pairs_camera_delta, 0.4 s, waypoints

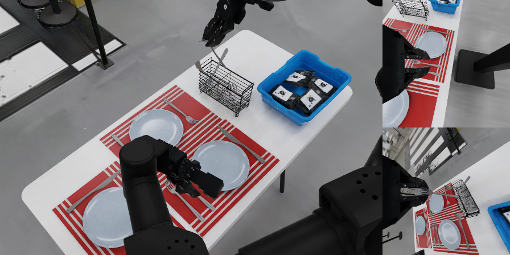R 57 -280 1125, -47 54 70, 33 84 -42, 21. L 21 175 1007, 31 44 84, -52 82 -24, 23. Camera 1059, -1 -59 -80

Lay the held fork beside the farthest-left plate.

R: position x=+6 y=+22 z=-20 rotation rx=-9.2 ry=-1.1 rz=+3.2 grip=-21 | L: position x=+12 y=-38 z=+21 rotation rx=-6.1 ry=+7.4 rz=-23.9 grip=+5
